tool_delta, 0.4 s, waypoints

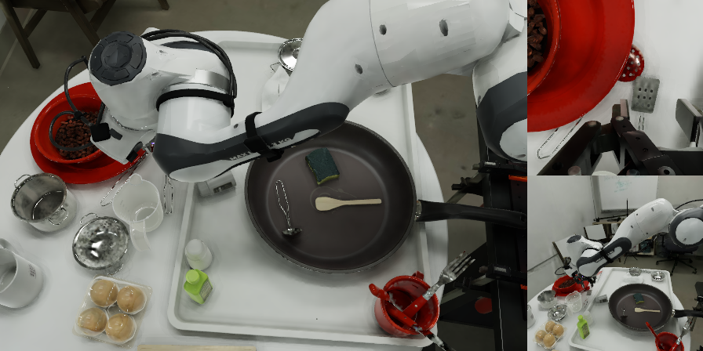R -202 719 435, -9 97 24, 98 4 21, 49. Camera 785, -1 89 45, 100 1 0

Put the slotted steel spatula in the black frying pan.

R492496508499501499499
